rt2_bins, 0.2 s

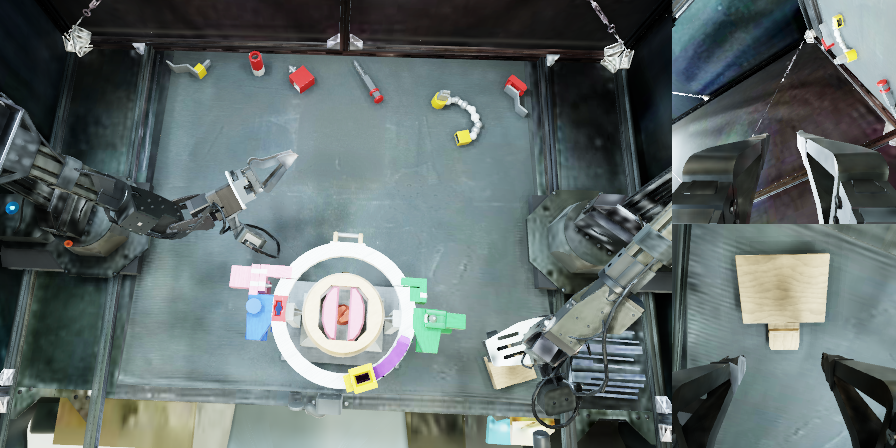R -192 -315 64, -1 0 -100, -28 96 0, 59. L 86 81 208, 50 -86 -1, 43 26 -86, 22. Camera -254 -10 1008, 27 1 -96, 4 -100 0

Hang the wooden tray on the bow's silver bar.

0 128 128 124 128 128 128 0 128 128 129 128 128 128 162
